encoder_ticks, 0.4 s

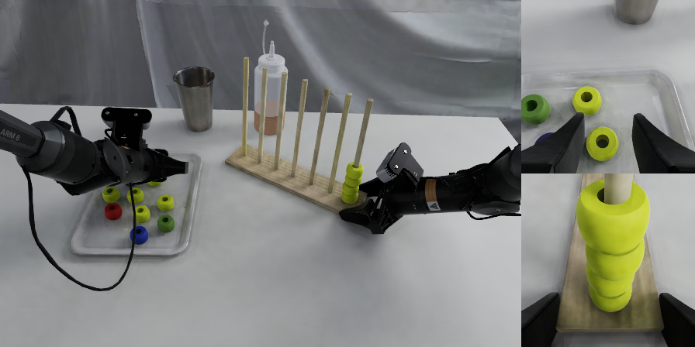R joints -15 131 -63 -89 -48 36, 432 -176 12, 39 72 -58, 87 -49 -2, 71. L joints -19 113 -53 -36 -16 24, 465 199 52, 77 -4 -63, -4 -100 1, 36. Camera -62 -20 513, 74 3 -67, 5 -100 2
1874,3540,1336,1034,1500,2457,71,1837,3336,1443,1639,1868,2317,36

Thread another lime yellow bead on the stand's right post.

1874,3540,1336,1034,1500,2457,63,1836,3336,1449,1626,1858,2329,38
